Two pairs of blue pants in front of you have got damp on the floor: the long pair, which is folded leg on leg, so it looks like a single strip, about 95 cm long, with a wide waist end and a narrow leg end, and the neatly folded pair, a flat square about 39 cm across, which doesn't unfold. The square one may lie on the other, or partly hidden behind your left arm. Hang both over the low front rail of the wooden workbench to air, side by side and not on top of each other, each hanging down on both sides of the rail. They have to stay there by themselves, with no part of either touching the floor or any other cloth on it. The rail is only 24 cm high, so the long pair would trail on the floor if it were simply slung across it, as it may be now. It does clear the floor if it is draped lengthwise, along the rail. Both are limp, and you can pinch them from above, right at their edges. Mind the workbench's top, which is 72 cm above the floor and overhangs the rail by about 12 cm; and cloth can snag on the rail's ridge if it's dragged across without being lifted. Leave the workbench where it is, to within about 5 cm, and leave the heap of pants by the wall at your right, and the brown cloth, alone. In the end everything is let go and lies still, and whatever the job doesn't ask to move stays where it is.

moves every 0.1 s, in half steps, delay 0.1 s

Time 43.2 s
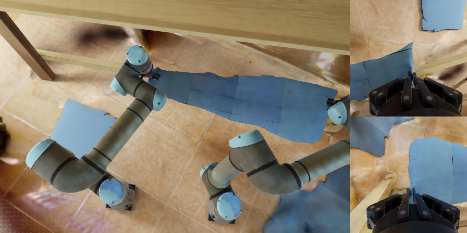C566 R687775389505595531405495531011 L471774427505595531411491544009

R520502596496500501490 L514504595496500501491
R517504590492500502490 L515504591492500502491
R516506585484500503490 L513506583484500503491
R512508579480500502490 L514508579478500504491
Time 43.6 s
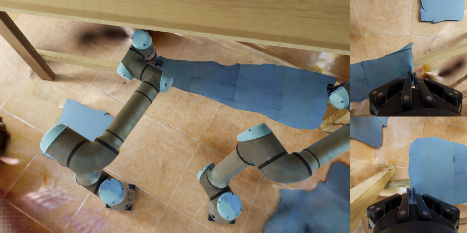C566 R691775409504596527405496531011 L474774447505596528411492544009

R512508569478500503490 L512508567478500504491
R511508561482500502490 L510508559480500502491
R507506543488500502490 L507506542488500500491
R505504532492500502490 L504506530490500502491
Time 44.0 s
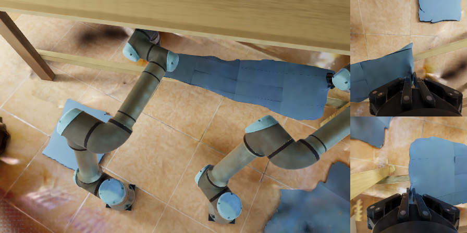C566 R693776420503599515405498532011 L476775458503599516411495545009

R501502514 L502504512
R501502506 L501502504
hold
hold
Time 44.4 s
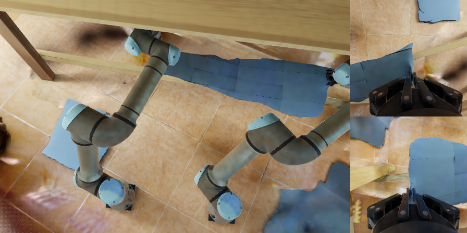C566 R694776422502599514405498532011 L476776460502599514411495545009

hold
hold
R500506498496500501490 L497510496496500501491
R500512498494500501490 L497516495494500499491
R502530498488500502490 L496536493488500500491
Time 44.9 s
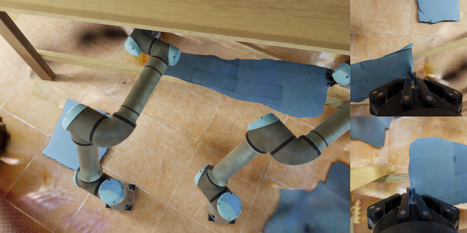C566 R694777422502599512405498532011 L476777459502599513411496545009

R504546499484498503490 L494548491484500501491
R506558499486498503490 L492562491484500503491
R508562498490498502490 L492562493490500502491
R508564498 L493564497
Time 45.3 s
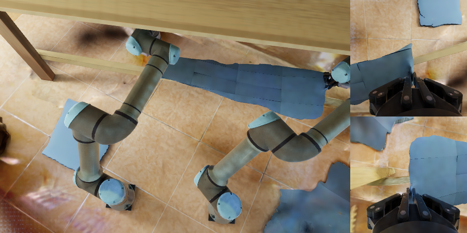C566 R694785421501600505405499531011 L475785458501600505411499545009

R508560498 L492564500
R506558499 L492554502
R504544497 L494546501
R502524500 L498524500
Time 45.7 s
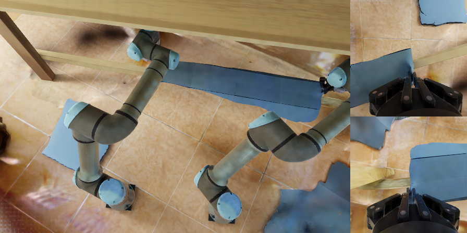C566 R696797421500600503405499531011 L474797458500600504411499545009

R502508500 L498510500
hold
hold
hold
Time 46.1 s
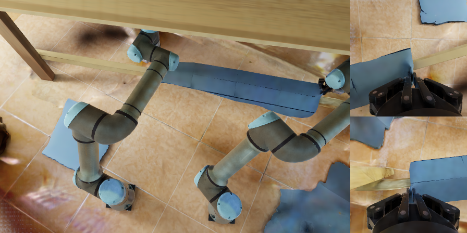C566 R696798421500600503405499531011 L473798458500600504411499545009

hold
hold
hold
R502504500 L500504500
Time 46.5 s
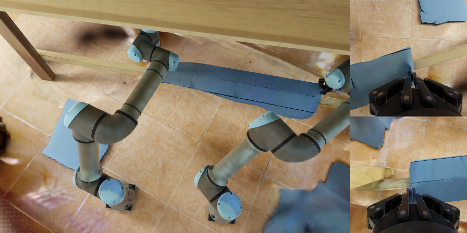C566 R696798421500600503405499531011 L473798458500600504411499545009

R504508499 L500506502498498498491
R504508499500502500514 L498506502498498498514
R502504498500502500508 L498502502500498498509
R502500498500502500525 L498498500500500500527
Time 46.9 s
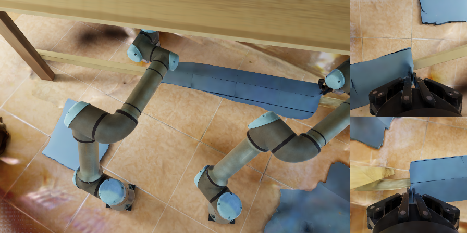C566 R696799421501600503405500531020 L473799458501600503410500544017

R500498500500500500516 L500496500500500500519
R499478494500500500528 L500478492500500500528
R498462488502500500520 L500464488502500500517
R477442470502500500512 L484440471504500499512
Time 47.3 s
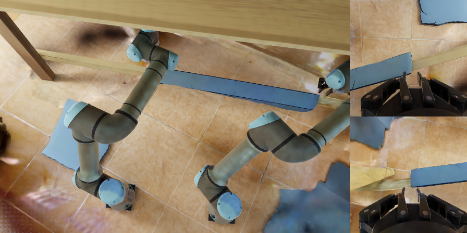C566 R696797420501600503405500532041 L473797458501600503410500544041

R457432460 L469430457
R413448445 L434448440
R385468440 L413470434
R358488436 L394488430
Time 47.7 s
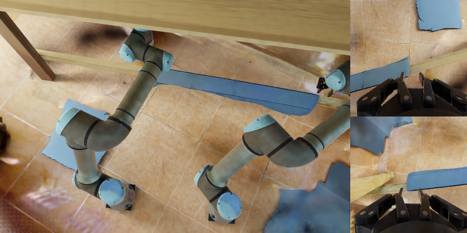C566 R683787411501600504405500532049 L462787448501600504410499544048

R354490436 L391492429
R350494435 L387496427
R352494435 L387496427
R351498439 L390496433
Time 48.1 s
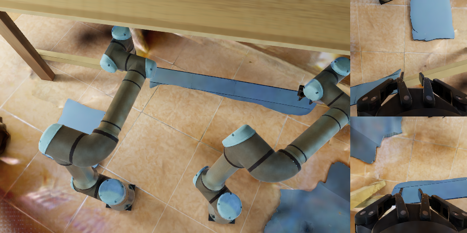C566 R656786399501600504405500532049 L442786435501600504410499544048

R351498441 L390498435
R347508454502498500500 L401504445502498500500
R346512465 L407508456
R343522480 L418516470504494497500
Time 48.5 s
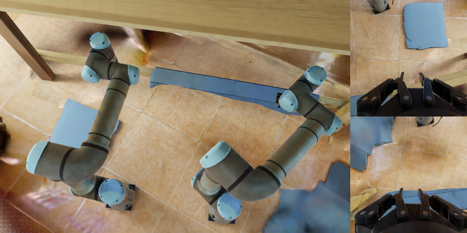C566 R632786390501600504405500531049 L425786425501600505410499544048

R342524488 L420520478504494497500
R341530492 L425522481504492497500
R341530490500498500500 L425520481502494498500
R339530491 L425520481502494498500
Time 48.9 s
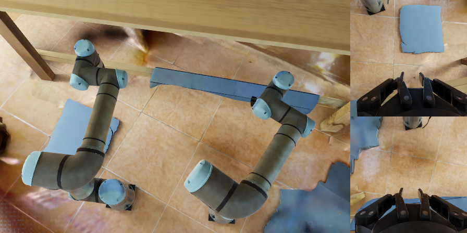C566 R600792388501600505405500531049 L408790421502600507408499539048

R341528490 L425522481502494498500
R341528490500498500500 L425522481504494499500
R341528490 L424522479504494497500
R341530490 L424520479504494497500
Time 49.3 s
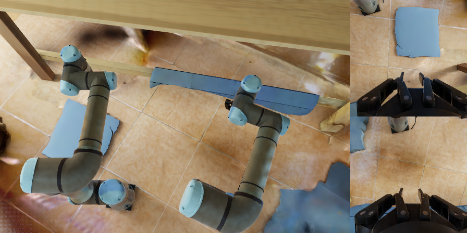C566 R571797386501600505404500529049 L394794417502600509407499536048

R341530490500498500500 L425520481502492498500
R340530488 L425524481502492500500
R341532490498496500500 L425524481502494500500
R341532490 L425524481504494497500
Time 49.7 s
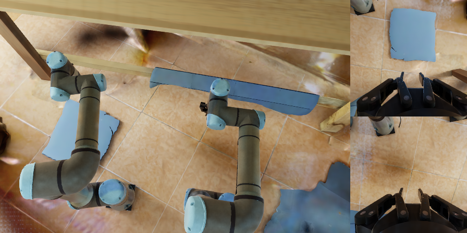C566 R542802384501600505404500528049 L380798413502599511405499531048

R341532490 L425524483504494497500
R341528490 L425526481504494497500
R341530490500498500500 L425524481502494498500
R341528490 L425524481502494498500
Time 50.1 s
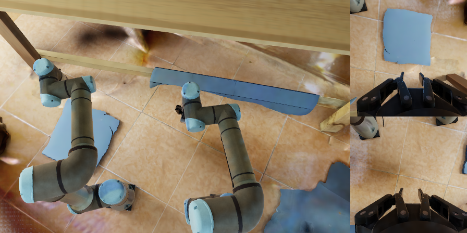C566 R513807383501600505404500527049 L366802410503599513404500527048

R341530490 L425522483502492498500
R341530490500498500500 L425522483504494499500
R341532490 L425522483504494497500
R344534487 L428528480
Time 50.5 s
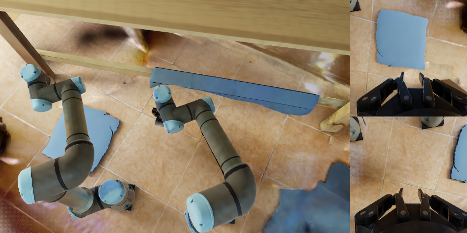C566 R483813381501600505403500526049 L351806406503599514403500523048

R348538485 L434534477502496498500
R353542479 L442540475
R354546477 L447546470
R358546476 L449550470
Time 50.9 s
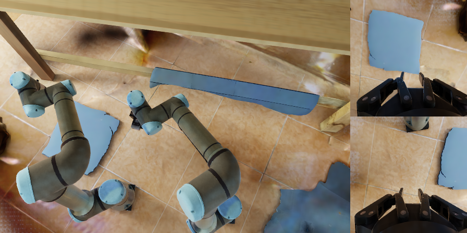C566 R459819378501600505403500526049 L341811402504599515402501522048

R358548476 L449550470
R358546476 L449552470
R356548477 L451550469
R363546477 L451548471
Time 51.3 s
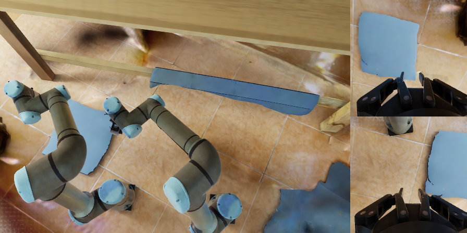C566 R430828374501600505403500526049 L330821396504599515402501522048

R369546478 L454546473
R402534481 L465536479
R430526486 L476526484
R470512492 L491512494
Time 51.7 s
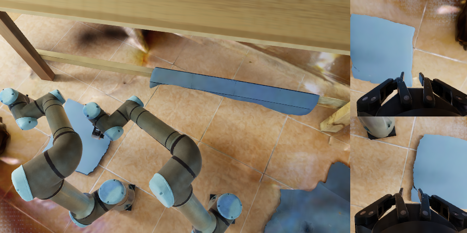C566 R412834371501600505403500526049 L324827392504599515402501522048

R487508497 L498508498
hold
hold
hold
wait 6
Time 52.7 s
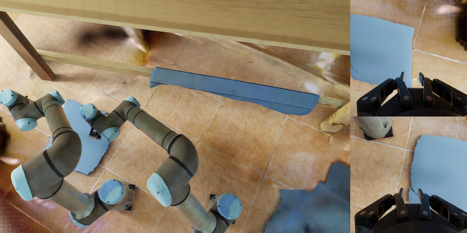C566 R409835370501600505403500526049 L323829391504599515402501522048

R498508500 L500512498498500500500
R498518498498498500500 L500524498496500501500
R494538499 L497552495491498504500
R494554499496498501500 L495570495487498505500
R492568500494500501500 L494590493485498505500
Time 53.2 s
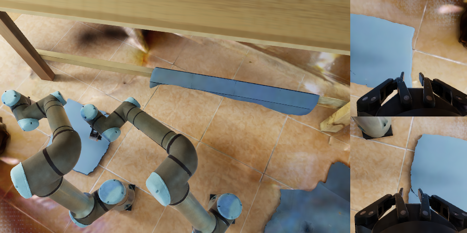C566 R408841370501600504403500525049 L322837391502599510402500521048

R491572498494500501500 L494594493484500503500
R492568500 L496590493486500503500
R494564499496500501500 L497578495488498502500
R496550499 L499560496492498502500
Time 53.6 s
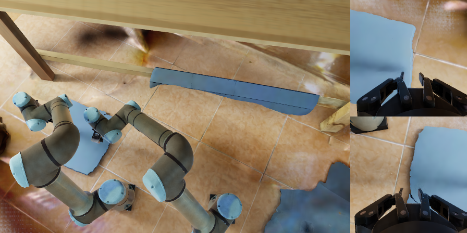C566 R407854370501600501403501525049 L322853390501600502402500521048

R498542498 L500548498
R498526502 L500530500
R498520502 L498520500
R500510500500500500460 L498510500500500500460
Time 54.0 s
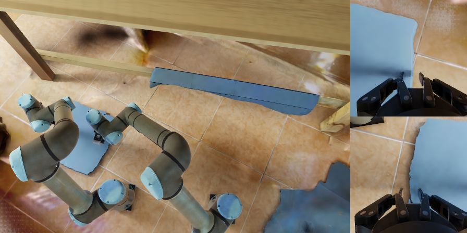C566 R407860370501600499403501525049 L322860389500600500402500520048

R500506500500500500460 L500506498500500500460
R500504500500500500460 L500502498500500500460
R498502502500500500470 L500500498500500500468
R498500502502500500485 L498500500500500500484
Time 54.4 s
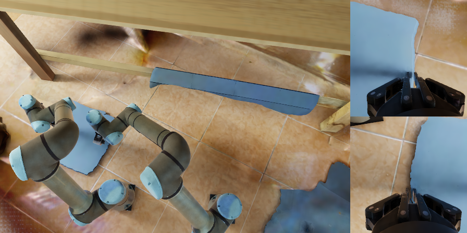C566 R407861370501600499403501525010 L322861389501600500402501520009

R500498502500500500491 L498500500500500502491
R500498502502500500491 L498500500500500502491
R500498500500500500491 L498498500500500502491
hold
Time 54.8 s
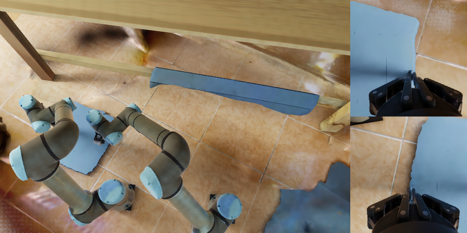C566 R407861370501600499403501525010 L322861389500600500402500520009

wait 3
R500486500 L500486500
R500476500 L500474500
R498446500502498502491 L500446502
R496426503 L501426504
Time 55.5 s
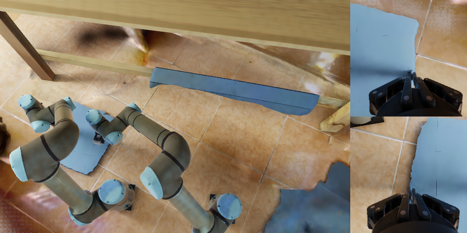C566 R407858370501600499403501525010 L322857389500600500402500520009

R504398509504496501491 L508402509504498499491
R511388516 L515390515506496499491
R526376529508498500491 L528378527510496498491
R535374540512498500491 L536374535512498498491
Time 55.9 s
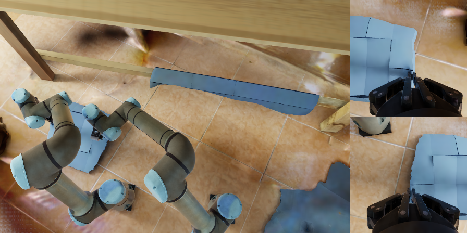C566 R409839372501600501403500523010 L325839391501600502402500518009

R547372548516498497491 L546372544514498497491
R549370551516496497491 L551372547516498497491
R554370552516498497491 L553372548516496499491
R554368552516496499491 L553372548516498499491
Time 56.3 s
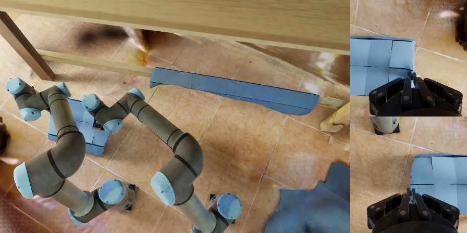C566 R417820380502600509402500522010 L332819398503599510402501517009

R554368554516498499490 L553372548516498497491
R552368555518498498490 L555372548516498497491
R551378559516498497490 L554382552516498497491
R552388565516498497490 L555390558516498497491
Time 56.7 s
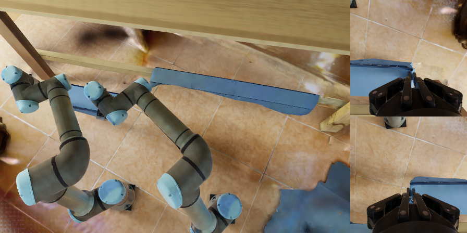C566 R426797390504598519402500520010 L341796406504598519401501516009

R555414578514498497491 L556416574514498497491
R556432591514498499491 L559434586512498498491
R557456607512498500491 L560462602510498498491
R557470615510498500491 L558476611510498498491
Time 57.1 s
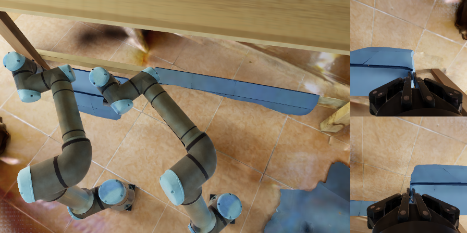C566 R438781407505596528402500519010 L353781422505596528401501515009

R557484619510498498491 L559486618510498498491
R557484619510498498491 L559484618510498498491
R555488617510498498491 L557488615510500498491
R553490616508498498491 L554490611508500498491
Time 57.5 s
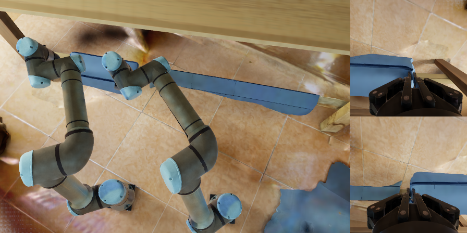C566 R449779429506594534402500518010 L363779443506594534401501514009

R543500608 L544502605
R535508601 L537508601
R523522589 L525522591
R517528584498500500491 L520528586498498500491
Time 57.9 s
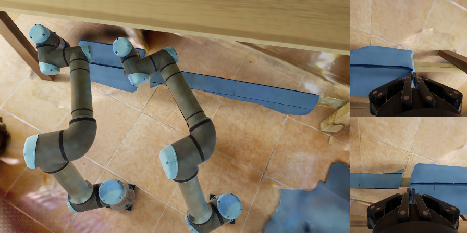C566 R456780448506593536402500517010 L370780462506593535401501514009

R511528573 L513530573
R511524565 L514526567
R507518545498500500491 L509518545498500500491
R505514532 L507512533
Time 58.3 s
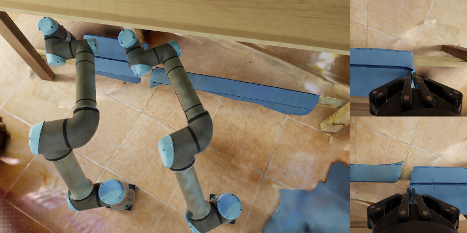C566 R458785460506594534402500517010 L372785474505594534401501513009

R501506514 L503504516
R501502506 L504502507
hold
hold
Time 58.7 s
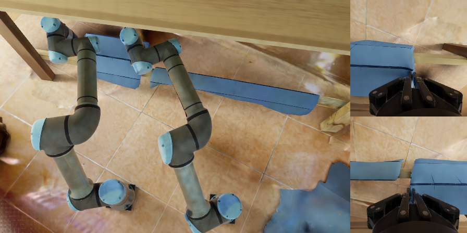C566 R458786462506594534402500517010 L372786476505594534401501513009

hold
hold
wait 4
R500506500498500500491 L500506500498500498491
R500512500496500501491 L500514502496500499491
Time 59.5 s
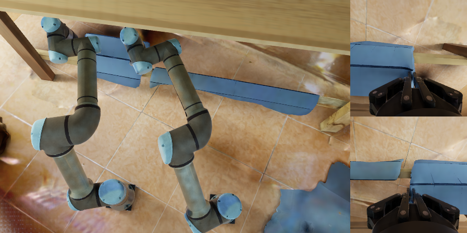C566 R458786462506594534402500517010 L373786476505594534401501513009

R498532502490500502491 L501532504492500500491
R499548504486500503490 L499546504488500502491
R501556504484500503490 L499554504486500503491
R500556502486500503491 L499554504486500501491
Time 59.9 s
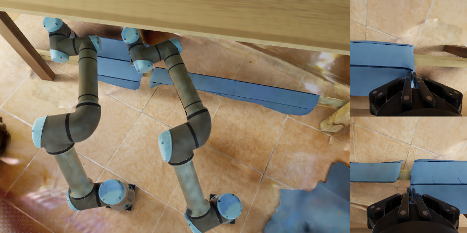C566 R458793462504596527402500517010 L373793476505596528401501513009

R500544502490500502490 L500544502488500500491
R500534502492500502490 L500532502492500502491
R500518500 L500516500
R500510500 L500510500
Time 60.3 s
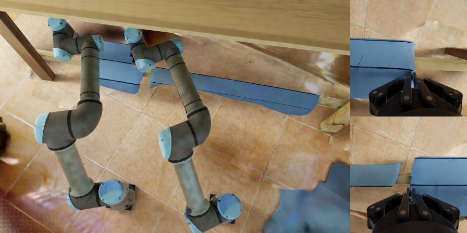C566 R458799462503597522402499517010 L373798477504597523401501513009

R500504500 L500506500
R500504500 L500506500
R500506500 L498504500
R500506500 L498504500
R500504500 L500504500
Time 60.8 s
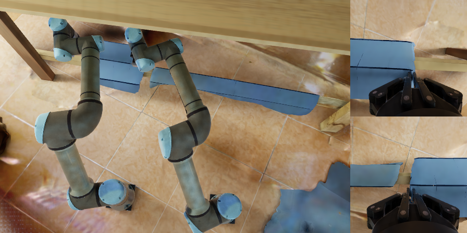C566 R458799462503597522402499517010 L373799477504597522401501513009

hold
hold
hold
hold
R500502500500500498514 L498502500500500500514
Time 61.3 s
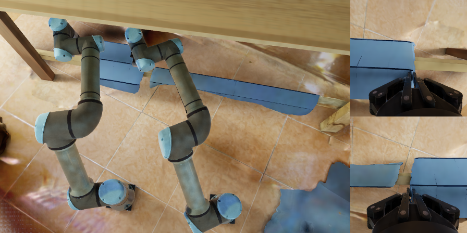C566 R458799462503598522402499517010 L373799477504597522401501513009

R500502500 L498502498500500500505
R500500498502502498521 L498502498500500500522
R498498498502502500512 L498500498498500500514
R499486494502500500524 L497488495500500500532
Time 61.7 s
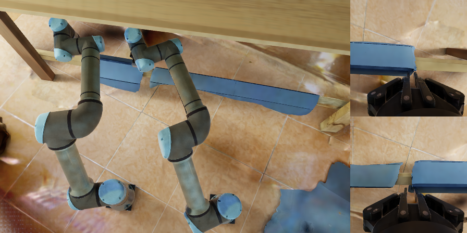C566 R458800462504597522402500518031 L373799477504597522401501513027

R498476492502500500517 L496480491500500500521
R495452477504500499516 L495456475504500499517
R493434465 L494434462506500499505
R490422433508500498509 L488420433508500498509
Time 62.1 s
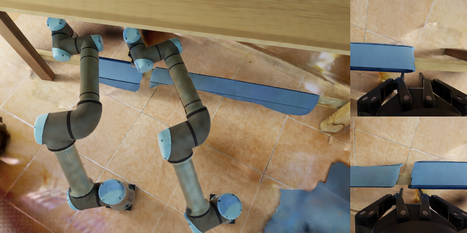C566 R457795460505597523402500518048 L372795474504597523401501513048

R486428411508500498509 L486426411508500498509
R481436381512500498522 L480438382510500498522
R479446371510500500514 L477448370510500498515
R478456366510500498527 L476456366510500498528
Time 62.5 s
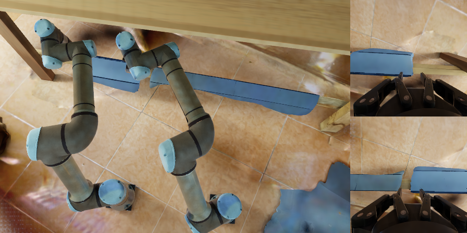C566 R454782440506596529402500518070 L369781454505596529401502513069

R480458373510500500515 L479458371508500498516
R484470403508500498517 L484470401508500498517
R490478431 L487478429506500499505
R494488471 L493488469
